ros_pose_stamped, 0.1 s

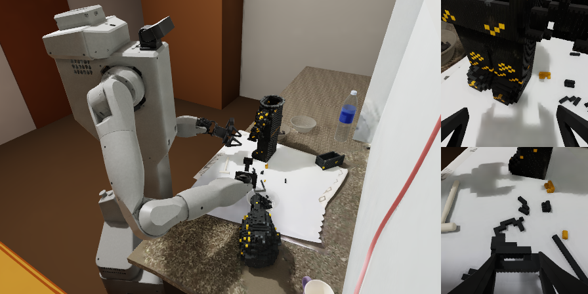R 490 5 67, 13 85 -51, 99 -15 -1, 43. L 441 253 122, 92 2 -38, 2 -100 -2, 89. Camera 450 -1053 964, -7 82 -56, 100 9 0
right_pose: {position: {x: 0.4898, y: 0.0047, z: 0.0666}, orientation: {x: -0.661, y: -0.563, z: -0.373, w: 0.327}}
right_gripper: {position: 0.0426}
left_pose: {position: {x: 0.4408, y: 0.2529, z: 0.1224}, orientation: {x: -0.831, y: -0.002, z: -0.556, w: 0.011}}
left_gripper: {position: 0.0892}

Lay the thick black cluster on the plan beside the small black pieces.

right_pose: {position: {x: 0.4660, y: -0.0199, z: 0.0698}, orientation: {x: -0.667, y: -0.551, z: -0.383, w: 0.324}}
right_gripper: {position: 0.0314}
left_pose: {position: {x: 0.4408, y: 0.2556, z: 0.1222}, orientation: {x: -0.831, y: -0.002, z: -0.556, w: 0.011}}
